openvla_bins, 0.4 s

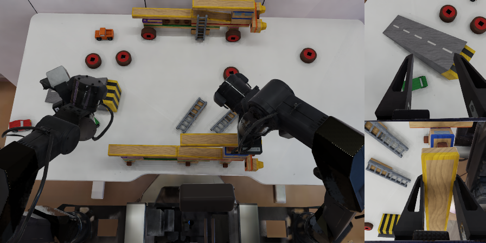R 151 45 788, -1 33 95, 1 95 -33, 31. L -273 -73 817, -34 -44 83, 88 -46 11, 47. Camera 954, 0 -32 -95

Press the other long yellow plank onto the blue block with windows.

126 133 136 128 129 130 0 128 128 128 128 128 128 125
